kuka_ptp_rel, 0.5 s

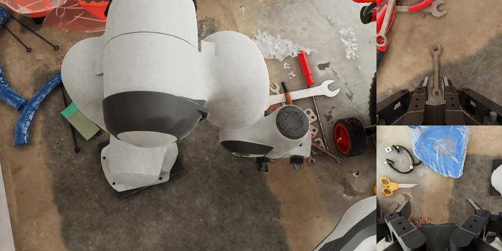R joints -1 -41 1 -154 0 112 45, 326 -211 320, -1 -2 -100, -100 0 1, 85. L joints -26 -5 1 -173 0 168 -37, 274 81 62, -1 0 -100, -54 -84 0, 21. Camera 16 -5 1072, 10 23 -97, 92 -40 0

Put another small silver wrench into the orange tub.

L: PTP_REL {A1 -0.23, A2 -0.07, A3 0.24, A4 -0.03, A5 0.11, A6 -0.03, A7 -0.09}
